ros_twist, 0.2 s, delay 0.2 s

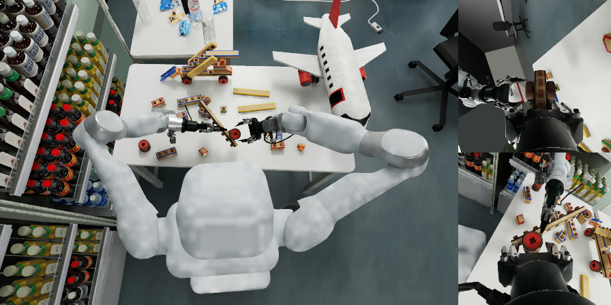R 418 -84 157, 16 67 -73, 93 15 35, 62. L 449 -25 132, -9 -97 -22, 32 18 -93, 31. Camera -27 -25 1216, 32 -1 -95, -6 -100 -1

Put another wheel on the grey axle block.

right_twist: {linear: {x: 0.001, y: -0.006, z: 0.006}, angular: {x: 0.00, y: 0.00, z: 0.00}}
right_gripper: {position: 0.062}
left_twist: {linear: {x: 0.016, y: -0.016, z: -0.011}, angular: {x: 0.02, y: 0.05, z: 0.74}}
left_gripper: {position: 0.000}
